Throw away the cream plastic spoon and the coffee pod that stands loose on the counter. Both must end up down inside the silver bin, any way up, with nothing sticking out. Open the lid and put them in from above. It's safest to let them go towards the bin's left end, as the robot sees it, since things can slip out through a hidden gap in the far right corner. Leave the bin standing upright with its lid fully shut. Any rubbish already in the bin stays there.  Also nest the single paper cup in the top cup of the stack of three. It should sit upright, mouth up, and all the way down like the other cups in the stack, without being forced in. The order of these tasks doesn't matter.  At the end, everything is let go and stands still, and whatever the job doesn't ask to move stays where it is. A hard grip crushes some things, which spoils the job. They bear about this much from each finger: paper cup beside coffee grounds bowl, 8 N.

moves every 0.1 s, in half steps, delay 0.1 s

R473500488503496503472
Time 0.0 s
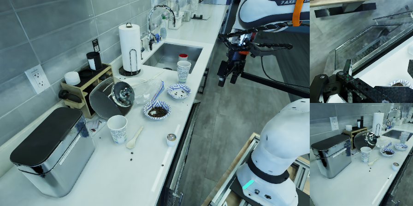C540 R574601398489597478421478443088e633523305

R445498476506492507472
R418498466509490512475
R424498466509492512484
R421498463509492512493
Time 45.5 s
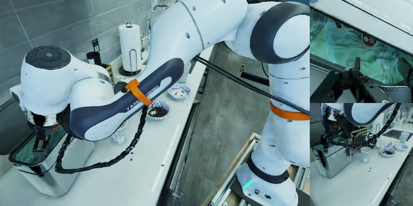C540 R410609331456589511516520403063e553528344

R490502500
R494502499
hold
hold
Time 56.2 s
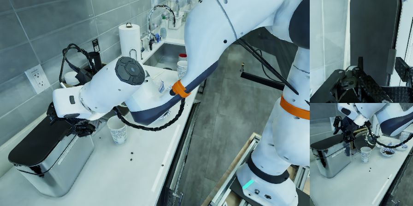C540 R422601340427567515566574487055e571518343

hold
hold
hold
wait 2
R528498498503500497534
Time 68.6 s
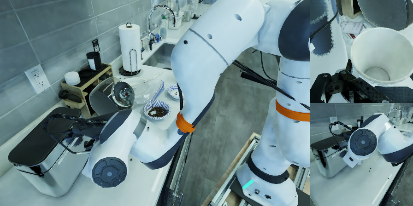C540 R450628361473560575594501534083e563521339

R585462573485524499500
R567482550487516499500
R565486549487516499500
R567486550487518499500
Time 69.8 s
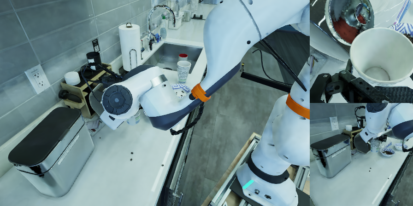C540 R474618389497569572600502503083e581514338

R569480558490524500500
R556482544492518500500
R558482548492520500500
R565482549492522500500
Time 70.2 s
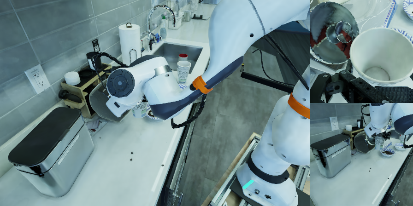C540 R481616398504571570600502493083e584513338

R573480557493526497500
R561482543494520499500
R562482545496522499500
R565484549495524497500
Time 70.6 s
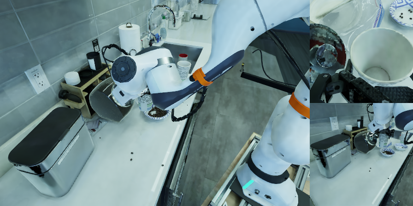C540 R488614406511572568599501483083e586513338

R573482557495528497500
R555486543496522499500
R554484547496522499500
R555482549496524499500
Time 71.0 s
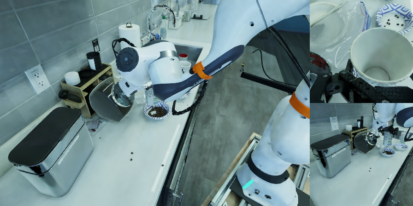C540 R496612414519572567596500473083e587512339

R563480559497528497500
R548482546498522499500
R548484548498522499500
R549486550498524499500
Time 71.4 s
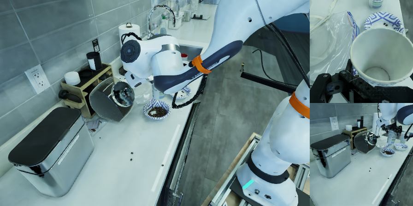C540 R504610423527571565593499462083e588512340

R557488561497528497500
R542492548498522499500
R543494552498524499500
R543496554499524496500
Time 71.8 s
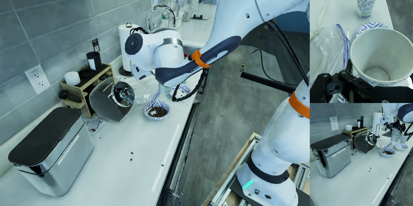C540 R513608432535570562588498452083e588512342

R550496564501528496500
R537498551501522498500
R538498557503524497500
R541496560505526497500
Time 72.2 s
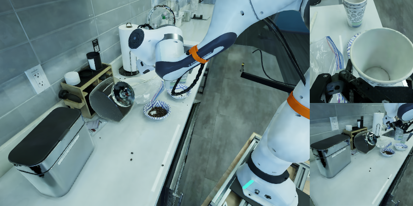C540 R521607440543569558582496443083e587513345

R549492571507528496500
R536494559507522496500
R537494563509522496500
R542492566509524496500
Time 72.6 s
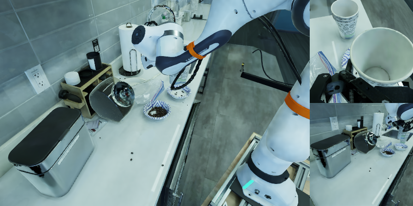C540 R528606449550567555576496435083e585514349

R545492570511526495500
R536494559510522498500
R531494554510520498500
R525496547509518496500
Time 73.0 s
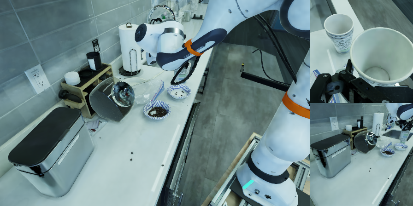C540 R535605458557564552569497428083e583515352

R524494542509518496500
R519496537509516496500
R516496533508514498500
R513496528508512498500
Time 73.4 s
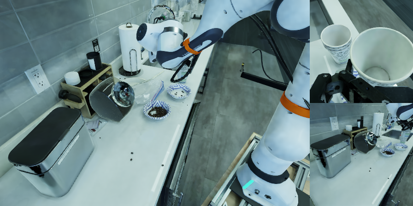C540 R539605462561561550565497424083e581516355

R512496526508510498500
R511496522508510498500
R511496522506510499500
R509496522506510499500
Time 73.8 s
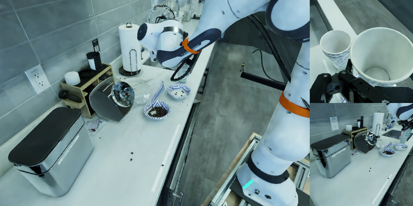C540 R541604465563560549563498422083e580517357

R507496519506508499500
R503498514506508499500
R500498508504506499500
R499498506504506499500
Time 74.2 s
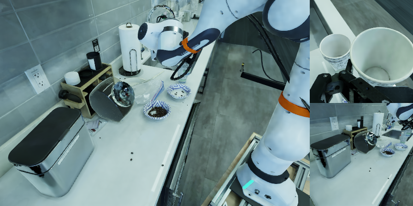C540 R542604467564560549562499421083e580517358

R499498506504504499500
R499498506504504499500
R497500505
R499500502
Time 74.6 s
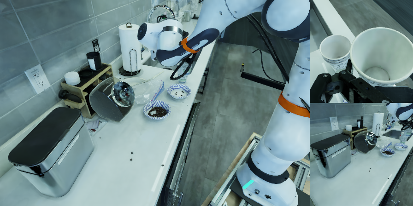C540 R542604467565559549560499420083e579518358

hold
hold
hold
hold
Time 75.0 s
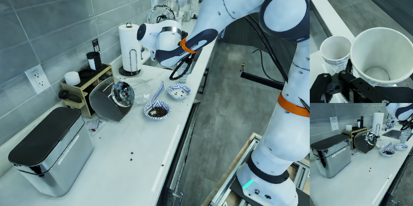C540 R542604467565558548560500420083e579518359

hold
hold
hold
R505496530
R510494559
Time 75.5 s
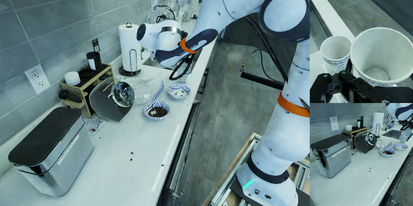C540 R542604468565558549560500420083e579518359

R511494571
R508498588
R505502600
R501504594497496503500
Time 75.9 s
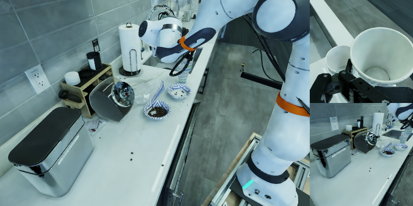C540 R545601477567557548558501419083e577520363

R502504598497496503500
R501502602494494501500
R500502595494494501500
R500514598496494501500
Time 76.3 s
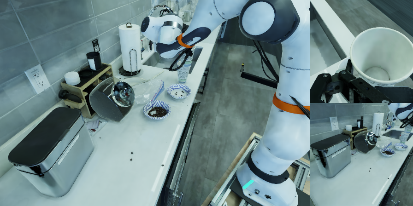C540 R547601488567557548558501418083e575524368

R501528600497494503500
R499556576497494503500
R498578552496494501500
R495586530496494501500
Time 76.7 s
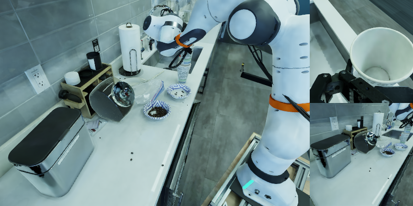C540 R548604499566557548558501419083e572528375

R492582516
R493564512
R496552509
R498542509
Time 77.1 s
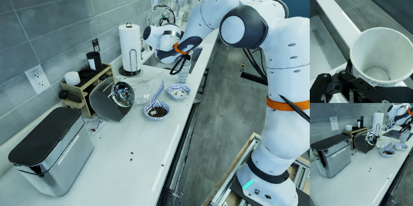C540 R548616501567557548559499419083e569532379

R499538506
R499534506
R499532504
R501532504
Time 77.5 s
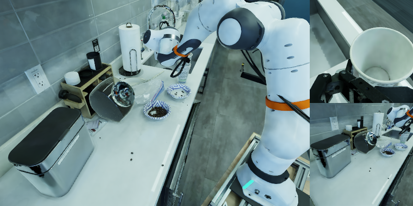C540 R547619501567557548559499419083e568534380

R500530502
R500532502
R500528502
R502522501
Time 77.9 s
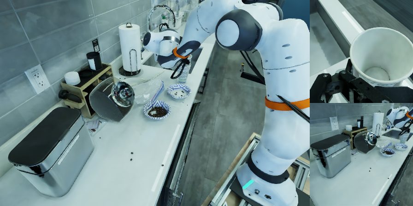C540 R547622501567557548559499419083e568535381

R502518501
R502514501
R502512501
R502512501
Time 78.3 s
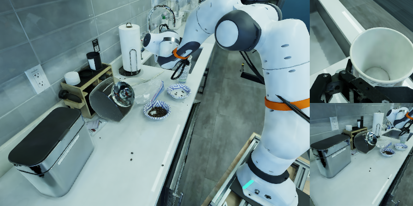C540 R547623501567557548559499419083e567535381

R502512500
R504508499
R503502497
R501498496
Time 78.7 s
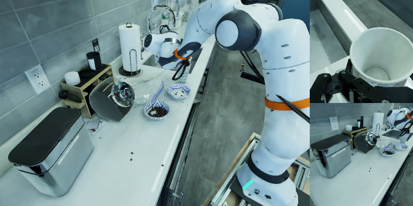C540 R548625502565558549560500420083e568535381

R499496496
R499494494
R499494496
R499496496
R499498496
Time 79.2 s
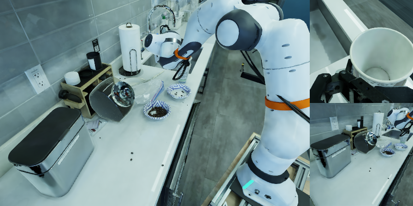C540 R547624502565558549560500420083e568535381

hold
hold
hold
hold
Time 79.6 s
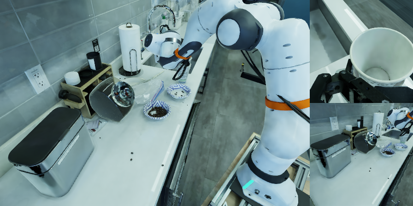C540 R547624501565558549560500420083e568534381

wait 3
R500500500500502500505
R500500502500502500505
hold
hold
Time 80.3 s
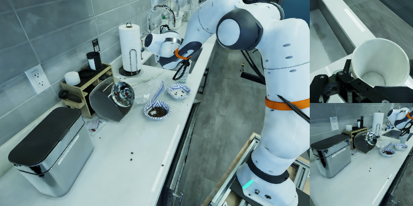C540 R548624501565559549560500420089e568534381

hold
hold
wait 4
R478496487
R461494472
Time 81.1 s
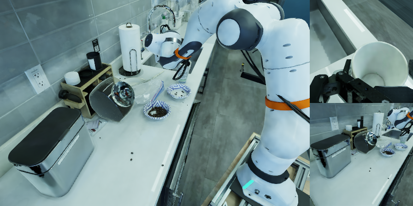C540 R548624501565558549560500420089e568534381

R436472453
R420452441
R410422431
R409400427
